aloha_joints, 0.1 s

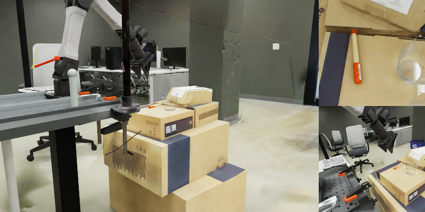R joints 3 105 70 -18 -1 -3, 437 22 182, 60 4 -80, 9 -100 2, 48. Camera -441 -944 285, 70 68 -19, 69 -72 0
[0.051, 1.840, 1.227, -0.308, -0.009, -0.046, 0.65]

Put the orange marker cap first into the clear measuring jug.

[0.074, 2.107, 1.372, -0.199, -0.052, -0.104, 0.55]
